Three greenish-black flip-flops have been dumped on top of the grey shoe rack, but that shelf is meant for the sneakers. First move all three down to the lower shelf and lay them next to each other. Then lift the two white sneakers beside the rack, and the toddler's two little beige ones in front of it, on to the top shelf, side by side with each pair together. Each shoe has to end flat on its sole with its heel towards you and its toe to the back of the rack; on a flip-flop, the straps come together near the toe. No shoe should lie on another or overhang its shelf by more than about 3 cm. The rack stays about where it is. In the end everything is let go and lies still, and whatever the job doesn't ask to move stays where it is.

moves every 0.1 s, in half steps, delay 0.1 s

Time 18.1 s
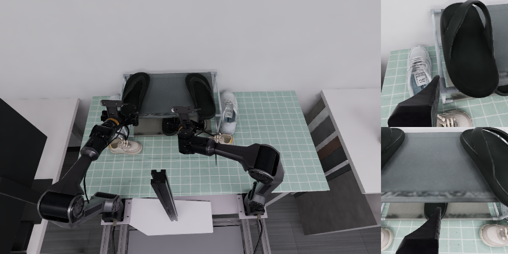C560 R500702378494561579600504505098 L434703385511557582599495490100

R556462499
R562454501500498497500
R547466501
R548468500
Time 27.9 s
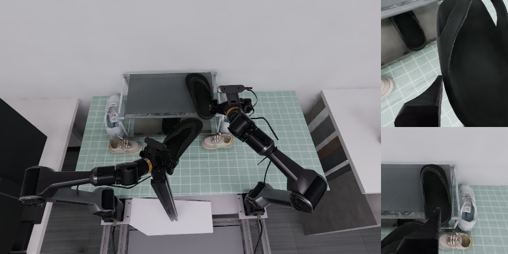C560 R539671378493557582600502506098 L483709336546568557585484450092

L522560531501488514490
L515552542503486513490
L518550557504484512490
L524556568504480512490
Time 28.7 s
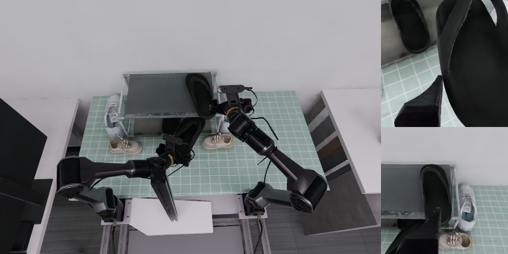C560 R539671378493557582600502506098 L493723349533570563592490462092

L511540552506482511490
L510540554508482509490
L515542560510478510490
L519550572512476511490
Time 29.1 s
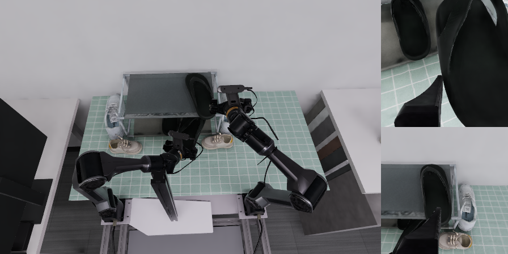C560 R539671378493557582600502506098 L499730359526569567595492471092

L505538555510480512490
L501536558512478511490
L501540566513474510490
L507546576513472510490
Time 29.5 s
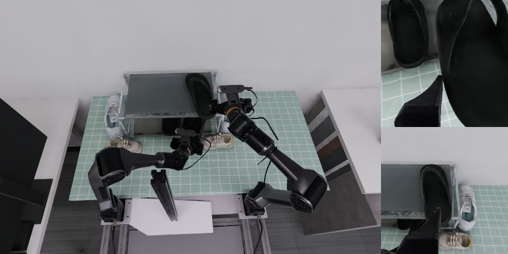C560 R539671378493557582600502506098 L505736367520567572598493480092

L497536557512478511490
L495534558510478510490
L499536565512476508490
L503542577513474507490
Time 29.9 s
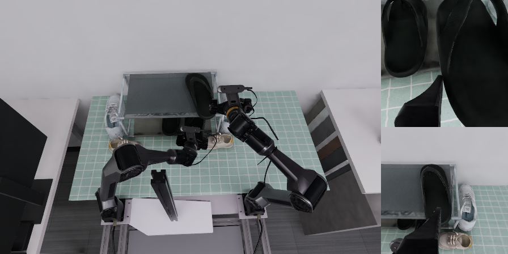C560 R539671378493557582600502506098 L509742375513565575599494488092

L492532557510480510490
L491532559509480508490
L493530562508480507490
L496532565508478507490
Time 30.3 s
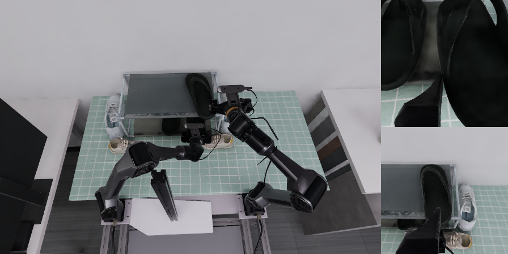C560 R539671378493557582600502506098 L513747384508562578600493496092

L486526547506482508490
L479526538505484509490
L478526533502486509490
L478526533502486509490
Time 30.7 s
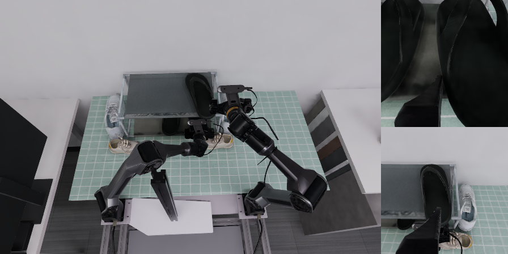C560 R539671378493557582600502506098 L517751393504559580599490502092

L474524528502486509490
L473522524502488512490
L471518515502490512490
L470518514502492512490
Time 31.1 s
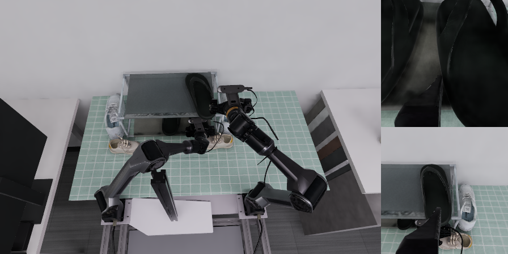C560 R539671378493557582600502506098 L517753397503559581599489505092

L470520514502492512490
L473522517502492512490
L474522518502492512490
L474518513502494512490
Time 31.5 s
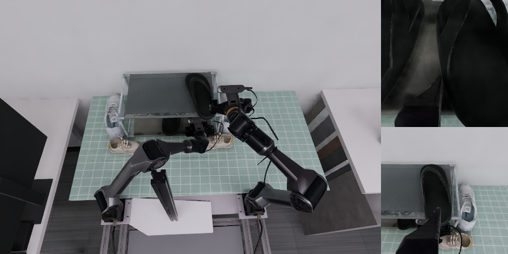C560 R539671378493557582600502506098 L517755399502559580599489506092

L475514507502494512490
L474514506502494512490
L475514504500494510490
L474514503500494510490
L474514503502494512490
L475512504500494510490
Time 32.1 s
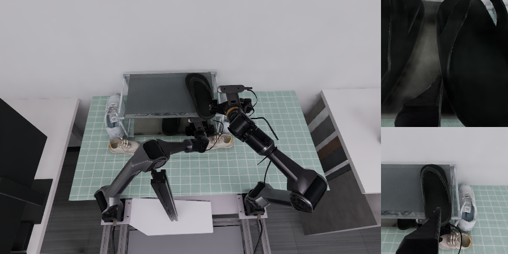C560 R539671378493557582600502506098 L517755400501559581599489506092

L480510503501494507490
L486506501
L493504501
L497502497
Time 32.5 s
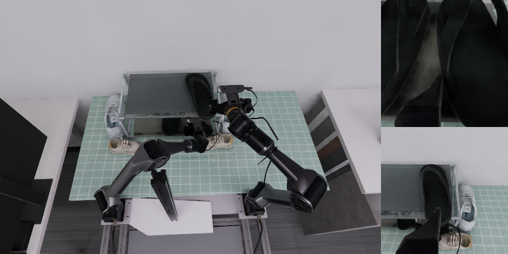C560 R539671378493557582600502506098 L514757401497559581600494508092

hold
hold
L500502497500500500514
L500502497500500500508
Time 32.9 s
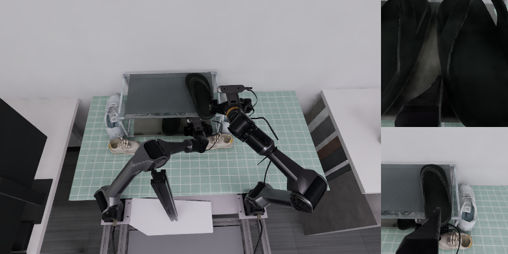C560 R539671378493557582600502506098 L514757401497558581599494508093

L500502497500500500506
hold
hold
hold
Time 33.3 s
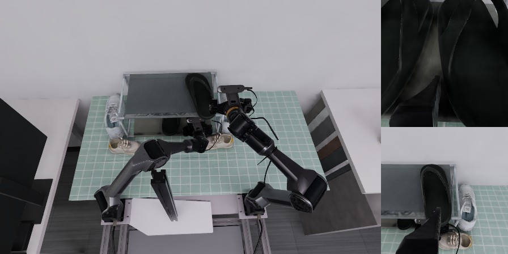C560 R539671378493557582600502506098 L513757401496558581599494509098

L505494483
L507486467
L508470453
L509450447
L504442441
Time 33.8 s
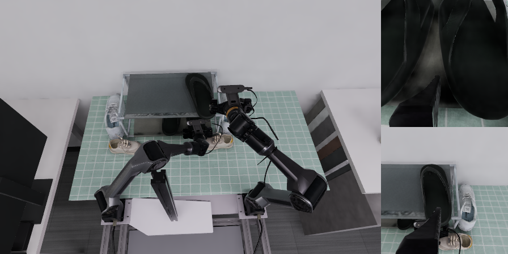C560 R539671378493557582600502506098 L513757397495559581600496509098

L494442438499500498500
L474444442498498501500
L457444447498496504500
L451448452499496506500
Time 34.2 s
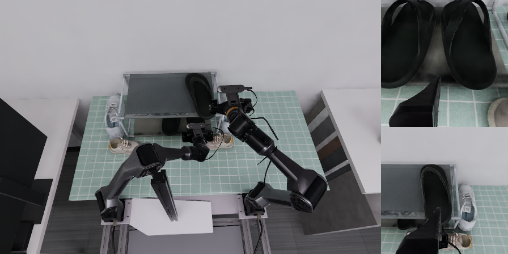C560 R539671378493557582600502506098 L513748387496558581600496507098

L450440466
L450434476
L448428483498500501500
L447424489
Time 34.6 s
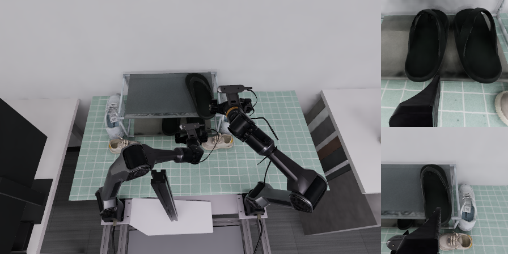C560 R539671378493557582600502506098 L504737381494558582600499508098

L444426494
L442426498
L442428501
L442428501
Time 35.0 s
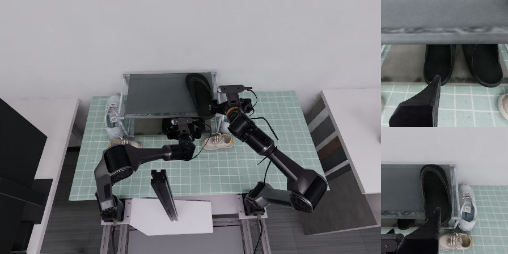C560 R539671378493557582600502506098 L495724380494557582600499508098

L440428499
R487526506503496500500 L442430498
R473552514503492500500 L443434497
R464572519503488500500 L443436497
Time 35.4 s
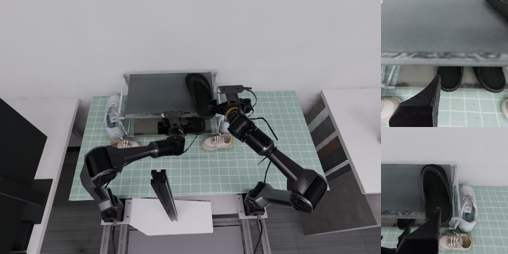C560 R538673379492557582600502508098 L486712380494557582600499508098

R468558515502490499500 L458454495
R470562517500490500500 L458454495
R469570519499488498500 L454450494500502500500
R463584522499486498500 L447440494
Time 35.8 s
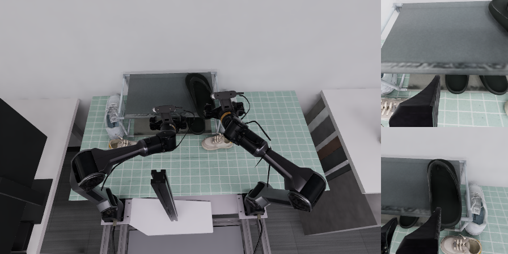C560 R533682381487555582599503514098 L479703379494557582600499508098

R473568517500488497500 L458452495
R473568517500488500500 L458454495
R473572517500486500500 L454448494500502497500
R468584518497484500500 L448436493
